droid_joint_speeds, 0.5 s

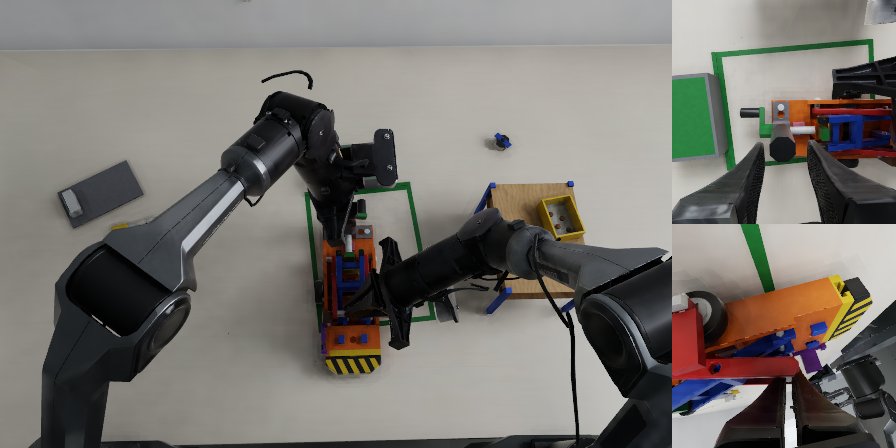R joints 23 109 -46 71 52 64, 216 -31 67, -19 72 -66, -96 0 27, 6. L joints -35 127 -105 -16 69 57, 351 -21 118, -1 -26 -97, -100 -3 2, 36. Camera 3 3 850, 41 -1 -91, -2 -100 0

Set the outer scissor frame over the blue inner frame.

[0.00, 0.00, 0.00, 0.00, 0.00, 0.00, 1.00, 0.00, 0.00, 0.00, 0.00, 0.00, 0.00, 0.64]
